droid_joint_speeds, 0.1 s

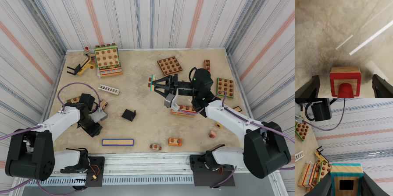R joints 24 75 41 34 -59 -83, 264 -35 282, 13 99 0, 13 -1 99, 31. L joints -9 75 33 -48 1 32, 173 279 16, 0 0 -100, -65 -76 0, 63. Camera -113 -6 845, 49 0 -87, -2 -100 -1

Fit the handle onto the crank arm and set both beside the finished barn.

[0.00, 0.00, 0.00, 0.00, 0.00, 0.00, 1.00, 0.01, 0.00, 0.00, 0.00, 0.00, 0.03, 0.75]
